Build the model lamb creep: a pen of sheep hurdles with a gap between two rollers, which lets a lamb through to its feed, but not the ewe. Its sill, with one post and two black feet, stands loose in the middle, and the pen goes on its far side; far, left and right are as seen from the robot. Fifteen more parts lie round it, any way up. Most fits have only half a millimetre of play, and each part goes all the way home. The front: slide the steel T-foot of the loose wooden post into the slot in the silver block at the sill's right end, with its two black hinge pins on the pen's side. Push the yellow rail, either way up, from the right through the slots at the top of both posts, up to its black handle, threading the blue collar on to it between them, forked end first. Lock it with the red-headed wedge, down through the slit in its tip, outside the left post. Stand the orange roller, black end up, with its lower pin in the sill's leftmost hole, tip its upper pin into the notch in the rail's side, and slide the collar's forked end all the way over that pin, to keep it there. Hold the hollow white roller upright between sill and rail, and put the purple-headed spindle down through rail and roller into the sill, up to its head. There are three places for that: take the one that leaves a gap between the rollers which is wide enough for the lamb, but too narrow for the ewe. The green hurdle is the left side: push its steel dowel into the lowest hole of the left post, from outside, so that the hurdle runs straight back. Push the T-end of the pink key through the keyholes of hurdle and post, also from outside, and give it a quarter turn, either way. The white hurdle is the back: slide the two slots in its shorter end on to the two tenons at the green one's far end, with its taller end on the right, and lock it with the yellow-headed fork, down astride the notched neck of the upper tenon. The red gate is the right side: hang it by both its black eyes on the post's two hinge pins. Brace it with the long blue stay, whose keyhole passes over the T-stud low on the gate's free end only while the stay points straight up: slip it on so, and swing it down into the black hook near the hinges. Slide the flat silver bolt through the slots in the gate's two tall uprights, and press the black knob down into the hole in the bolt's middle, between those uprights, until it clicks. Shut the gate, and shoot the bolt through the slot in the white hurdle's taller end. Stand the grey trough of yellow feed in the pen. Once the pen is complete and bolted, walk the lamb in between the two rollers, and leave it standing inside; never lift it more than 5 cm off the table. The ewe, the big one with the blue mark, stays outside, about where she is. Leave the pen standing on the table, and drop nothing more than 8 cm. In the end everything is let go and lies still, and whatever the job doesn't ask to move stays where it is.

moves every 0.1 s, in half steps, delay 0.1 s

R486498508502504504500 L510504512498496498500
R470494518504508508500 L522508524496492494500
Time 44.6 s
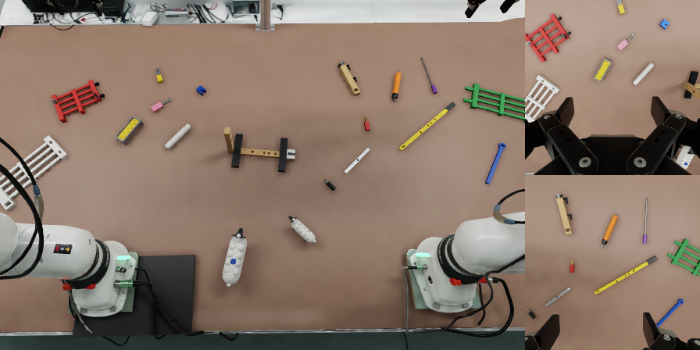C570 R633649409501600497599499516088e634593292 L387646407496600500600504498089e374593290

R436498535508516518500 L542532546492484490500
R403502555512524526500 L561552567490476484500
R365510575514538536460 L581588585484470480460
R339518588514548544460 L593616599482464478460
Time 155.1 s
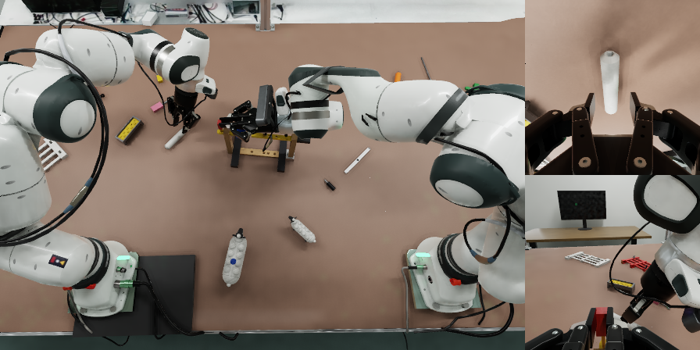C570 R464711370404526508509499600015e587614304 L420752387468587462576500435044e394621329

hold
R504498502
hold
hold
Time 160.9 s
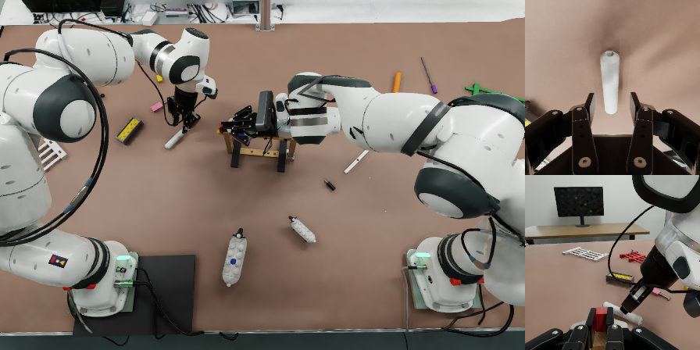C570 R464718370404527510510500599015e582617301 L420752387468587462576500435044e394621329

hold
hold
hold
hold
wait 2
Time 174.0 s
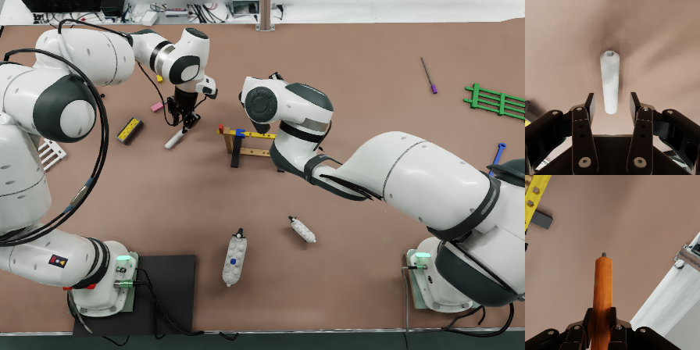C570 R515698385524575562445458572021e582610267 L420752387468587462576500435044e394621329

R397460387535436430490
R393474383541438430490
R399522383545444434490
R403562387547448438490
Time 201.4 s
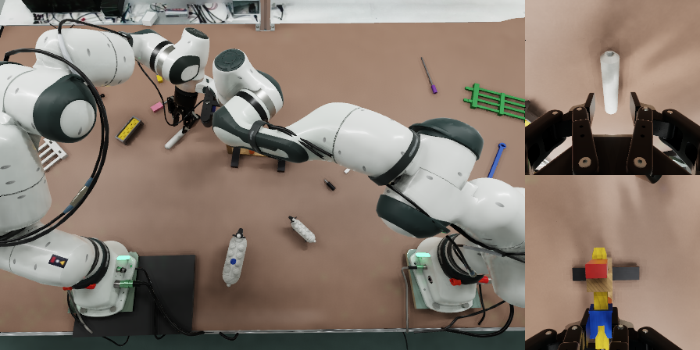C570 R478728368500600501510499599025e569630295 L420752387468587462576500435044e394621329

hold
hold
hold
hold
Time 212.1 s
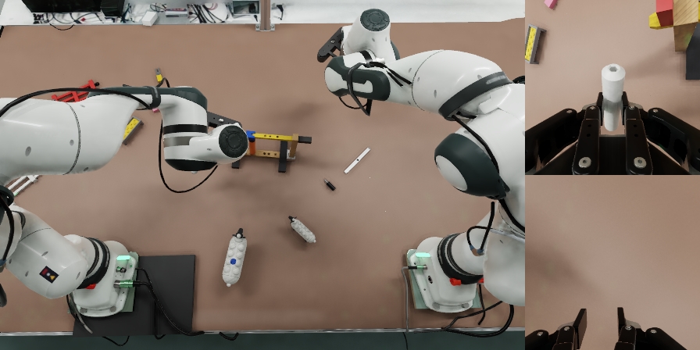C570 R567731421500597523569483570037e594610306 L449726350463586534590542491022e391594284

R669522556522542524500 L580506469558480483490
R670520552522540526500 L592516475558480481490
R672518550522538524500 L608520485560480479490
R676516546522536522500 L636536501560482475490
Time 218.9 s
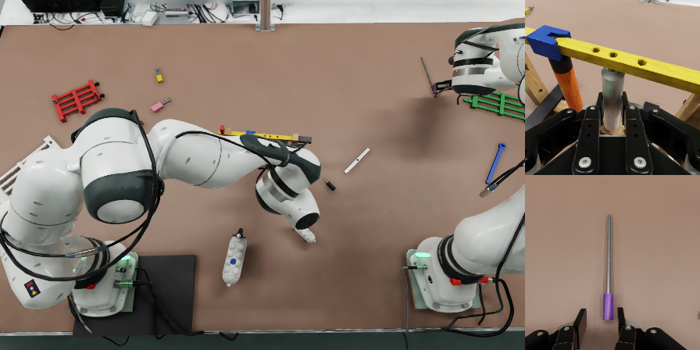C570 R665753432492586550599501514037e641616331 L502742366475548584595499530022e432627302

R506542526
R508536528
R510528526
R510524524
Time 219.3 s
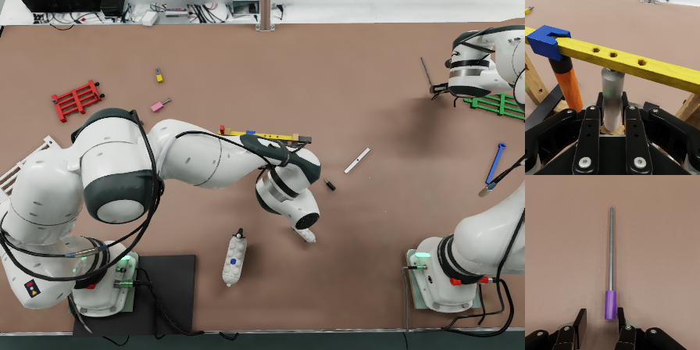C570 R665757432492587549599501514037e642618333 L502742366475548584595499530022e432627302

R512520524
R510518522
R510518522
R510520520
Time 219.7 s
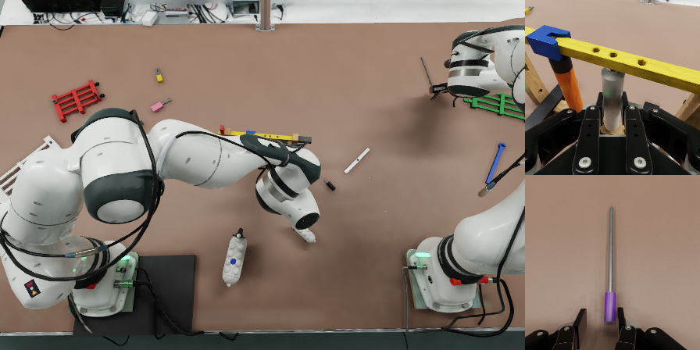C570 R665757432492587549599501514037e642619334 L502742366475548584595499530022e432627302

R510520520
R512520518
R512518516
R510514514
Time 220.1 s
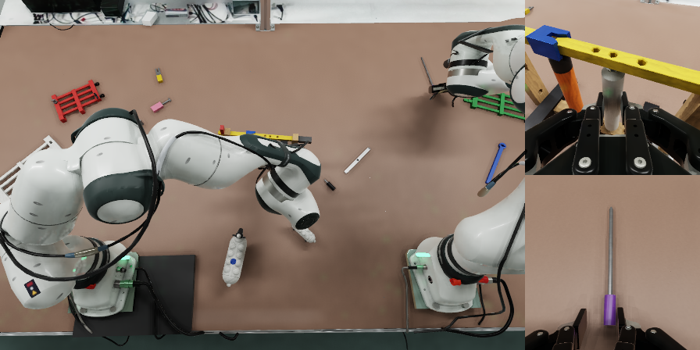C570 R665758433492587549599501514037e642620335 L502742366475548584595499530022e432627302

R510512512
R508510508
R506506504
hold
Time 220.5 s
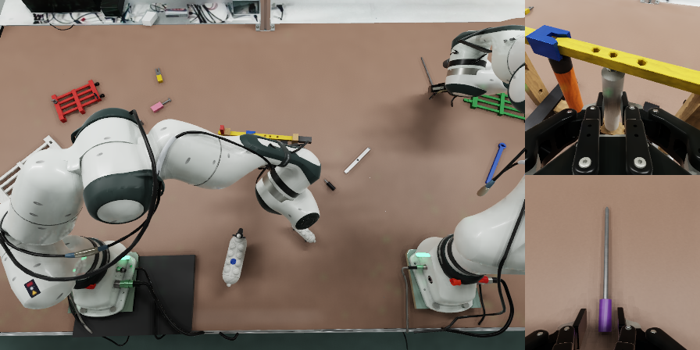C570 R666760435493586550599501513037e643622336 L502742366475548584595499530022e432627302

R500498500500500500463
R498496498500500500463
R498496498500500500463
R498498496500500500478
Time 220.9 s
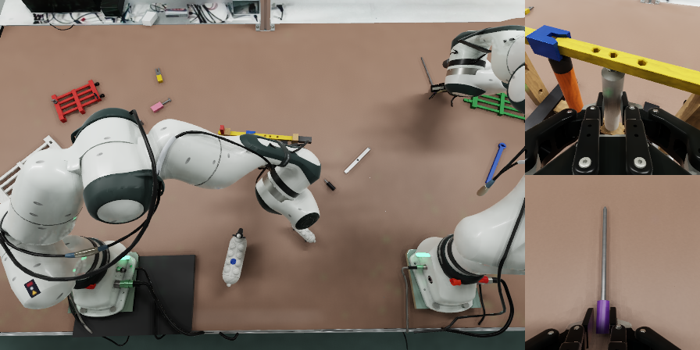C570 R666761435493586550599500513018e643622337 L502742366474548584595499530022e432627302

R498498496500500502486
R498498496500498502486
R498498498500498500486
R498498498
R498498498
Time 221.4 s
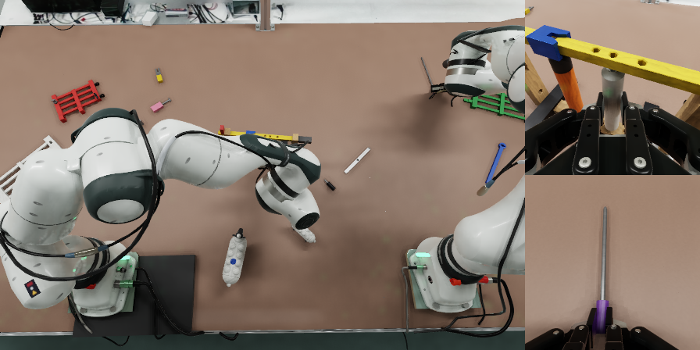C570 R666761435493586550599500513014e643622337 L502742366475548584595499530022e432627302

R498498498
R498498498
R498498498
R498498498
R498498498
R498498498
R498498498
R498498498
R498498498
R498498498
R498498498
R500498496
R500498496
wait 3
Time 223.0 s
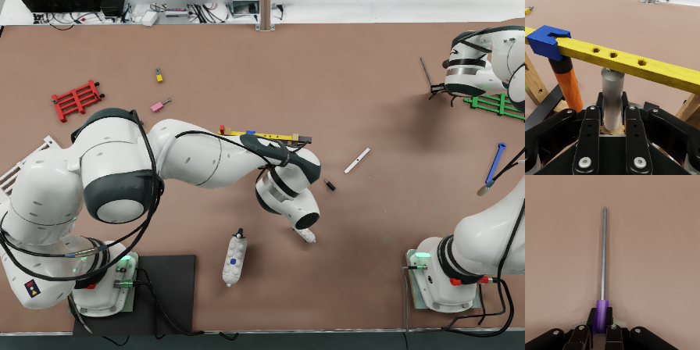C570 R666760435493586550599500514014e643622336 L502742366475548584595499530022e432627302

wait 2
R500482500
R500464500
R478438492496502506490
R456420482492506510490
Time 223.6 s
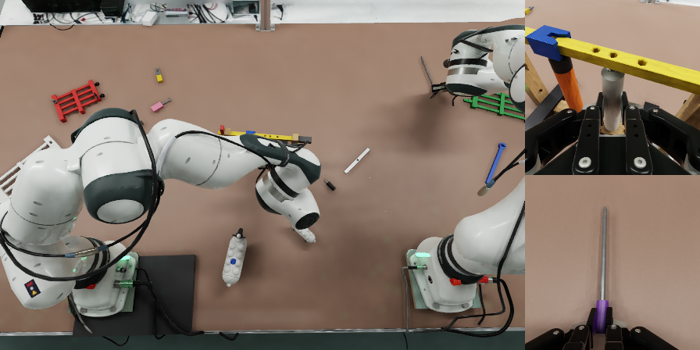C570 R666758435492586550599500515014e642620335 L502742366475548584595499530022e432627302

R418412463486510516490
R389412447482514520490
R365414435478516522490
R357416431474518524490
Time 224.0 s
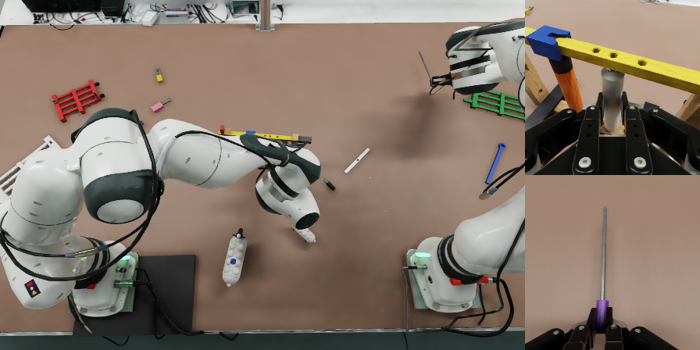C570 R656747432486588545599509512014e638611327 L502742366474548584595499530022e432627302

R351414427470520526490
R351410427468522528490
R347402427464524530490
R343396426462526532490
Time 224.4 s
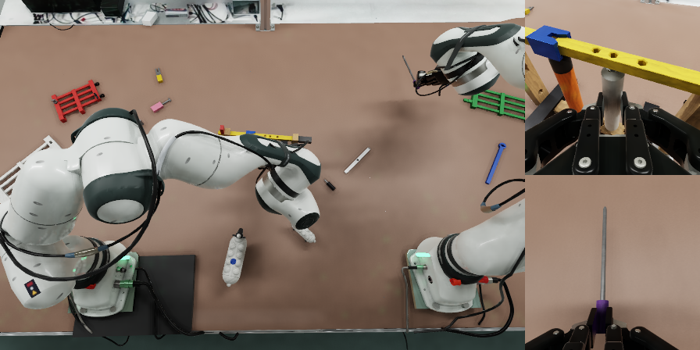C570 R632735421476592532597525501014e631601313 L502742366474548584595499530022e432627302

R339392428458526530490
R339390432458526528490
R339390436454528526490
R339392440452528524490
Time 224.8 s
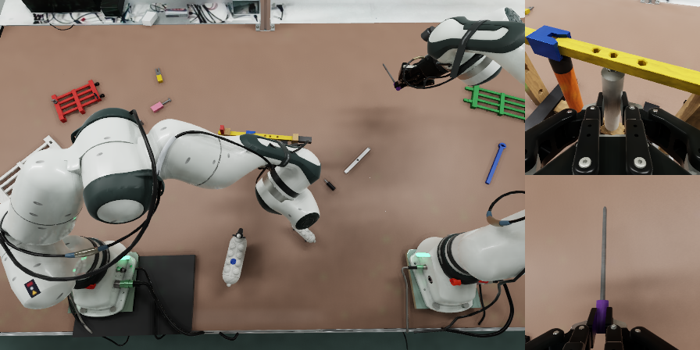C570 R607719409462592513590540484014e631595300 L502742366474548584595499530022e432627302

R334392448450528522490
R332394454450526518490
R330396456448526516490
R326398458446524513490
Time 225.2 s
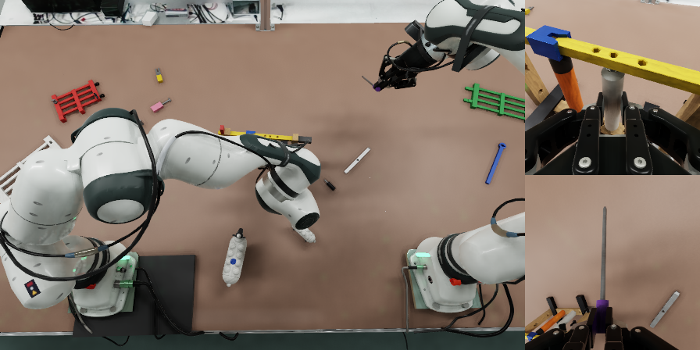C570 R582703396451587494582544462014e631593293 L502742366474548584595499530022e432627302

R320400460444524513490
R316402460444524513490
R310410462442524511490
R306420464440522509490
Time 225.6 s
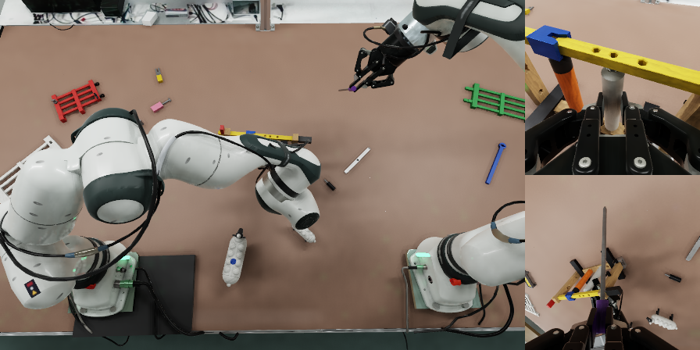C570 R558687383442578475574536443014e628593293 L502742366474548584595499530022e432627302

R304434466442520505490
R302446466442516503490
R318464472448514502490
R332478478454512500490
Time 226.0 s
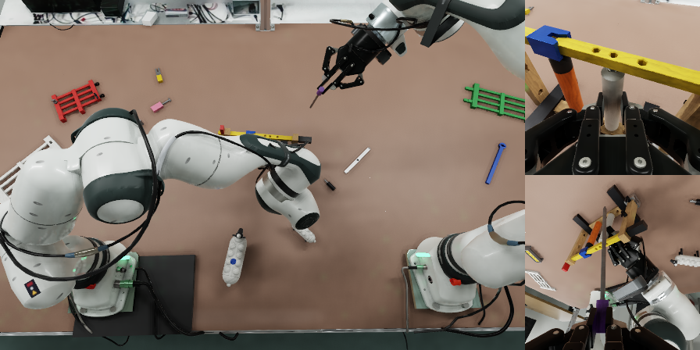C570 R532675372436565458567521429014e623595297 L502742366474548584595499530022e432627302

R358494489462510500490
R376504493468508498490
R396512499474506498490
R410518503478506498490
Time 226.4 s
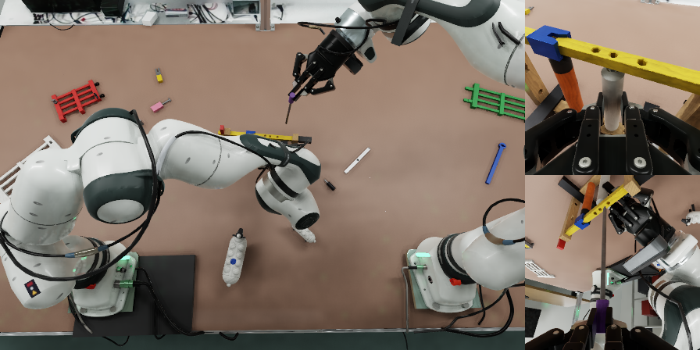C570 R514673366435556449566508425014e617598302 L502742366474548584595499530022e432627302

R428524509484506498490
R440528513488506498490
R454528520492506498490
R460526522494508498490
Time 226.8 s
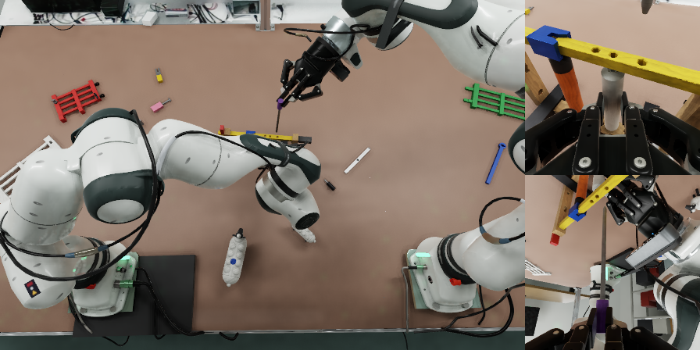C570 R508676363435553445566503425014e614600306 L502742366474548584595499530022e432627302

R462524524496508498490
R464522526496508498490
R464520526498508498490
R464516526498508498490
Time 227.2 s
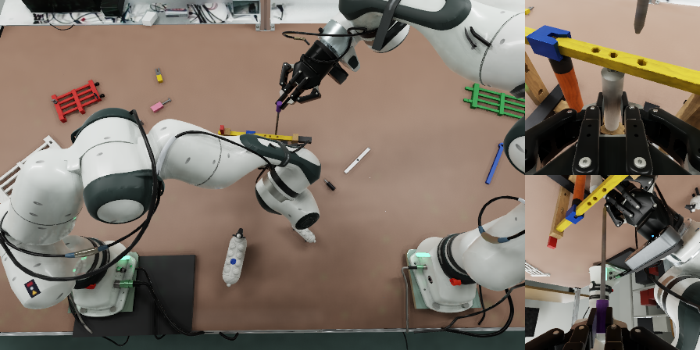C570 R507678363435552445566502425014e613601307 L502742366474548584595499530022e432627302

R464514526498508500490
R464512526498508500490
R464512526500506500490
R466512526500506498490
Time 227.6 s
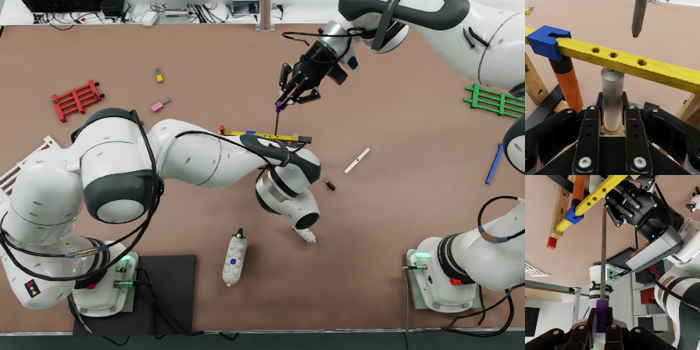C570 R507679363435552445566502424014e613601307 L502742366474548584595499530022e432627302

R470510522
R476508516
R486504510
R496500504
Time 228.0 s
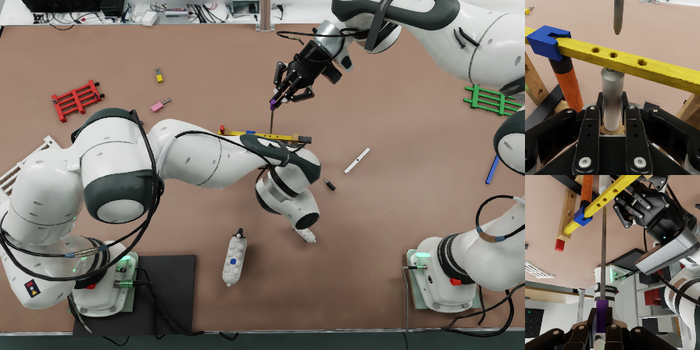C570 R503680366434552446564501423014e611603309 L502742366474548584595499530022e432627302

R502496500
R504494498
R506494496
R506496496
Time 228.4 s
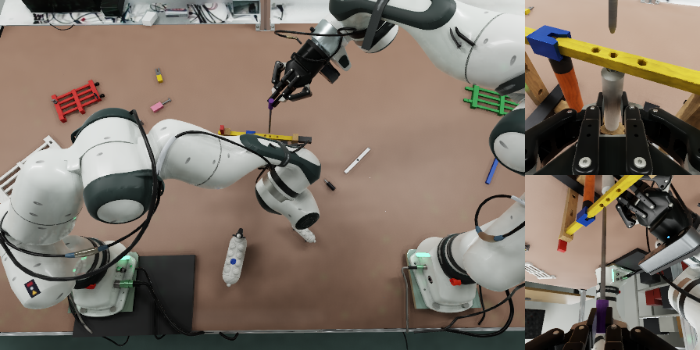C570 R502680367434552446564501423014e610604310 L502742366474548584595499530022e432627302

R506498496
R506498496
R506498496
R506498496
R506498496
R506498496
R506500496
R506502496
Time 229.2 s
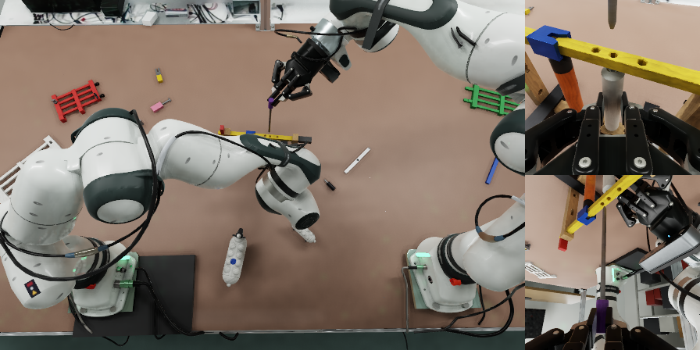C570 R502680367434552446564501423014e611604310 L502742366474548584595499530022e432627302

R506502496
R506502498
R504502498
hold
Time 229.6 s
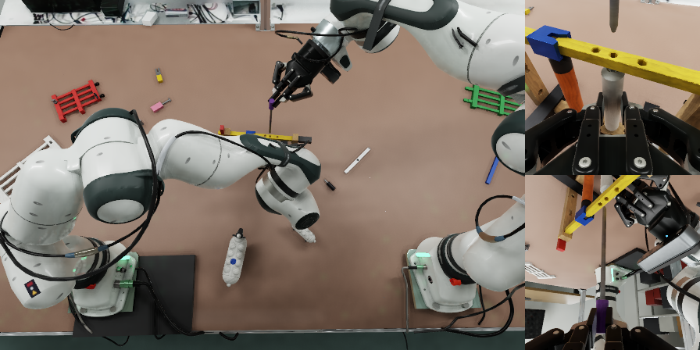C570 R502680366434552446564501423014e611603309 L502742366474548584595499530022e432627302

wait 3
R500504498
R498508496500496500490
R498510494
R498510494
R498510496
R496510496
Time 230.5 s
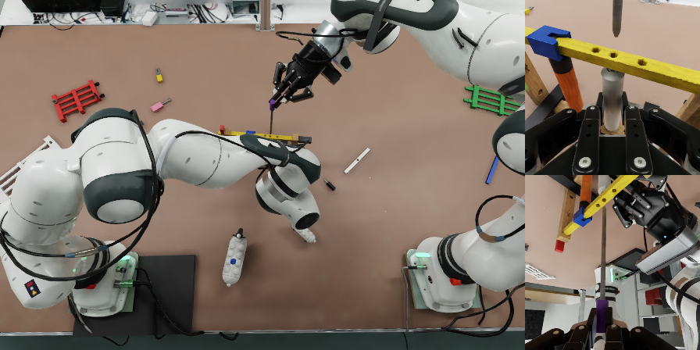C570 R503680366434552446564500423014e611603309 L502742366474548584595499530022e432627302

R496510498
R496510498
R496510498
R496510498
R496512498
R494512498
R494512500
R494512500
R494512500
R494512500
R494514500
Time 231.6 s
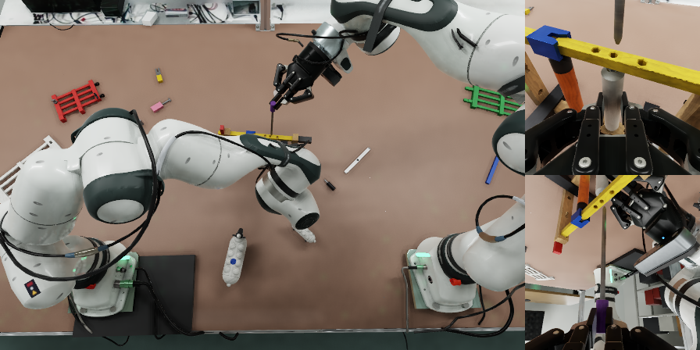C570 R503681365434552446564500423014e611603309 L502742366474548584595499530022e432627302

R494514502
R494512502
R494508502
R494504504
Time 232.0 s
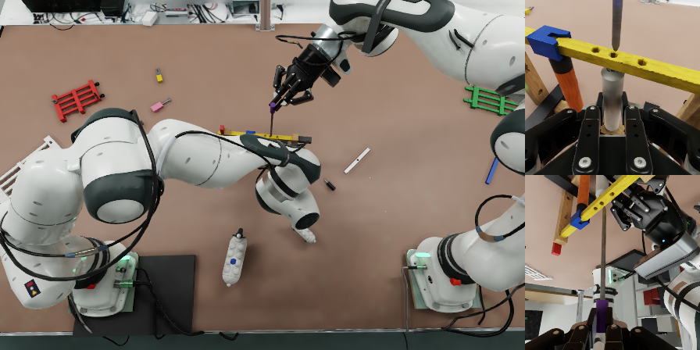C570 R503683365435552445564500424014e611604310 L502742366474548584595499530022e432627302

R494504504
R494502504
R494502504
R496502504
R496502506
R496502506
R496500506
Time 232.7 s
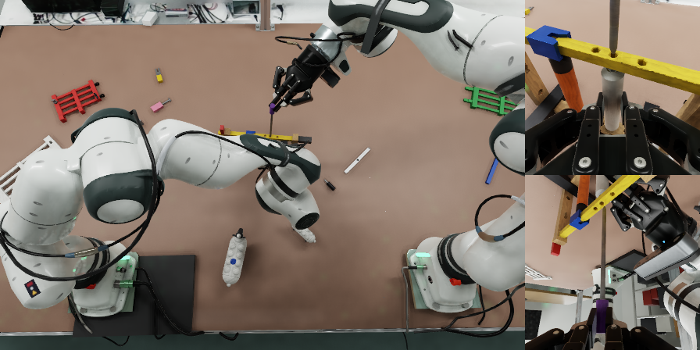C570 R503683365435552445565500424014e610604310 L502742366474548584595499530022e432627302

R498500504
hold
hold
hold
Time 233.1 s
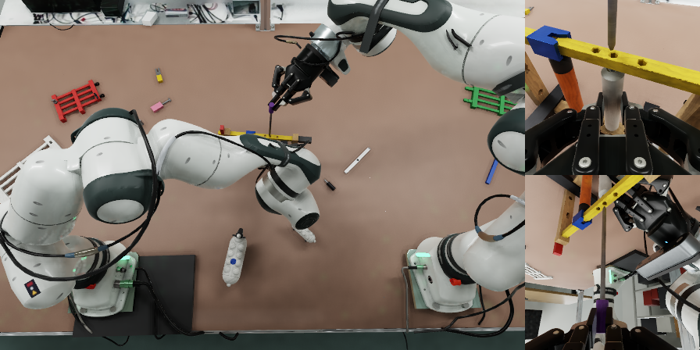C570 R502683365435552445565501424014e610604310 L502742366474548584595499530022e432627302

hold
R500502498
hold
R500504498
R500504498
R500504500
R500504498
R500504498
R500506498
R500506498
R502506498
R502506498
R502508498
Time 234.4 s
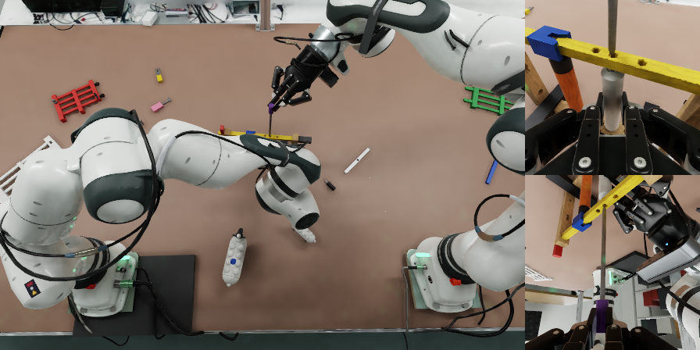C570 R502684365435552445565501424014e610605311 L502742366474548584595499530022e432627302

R502510498
R502510498
R502508498
R502506498
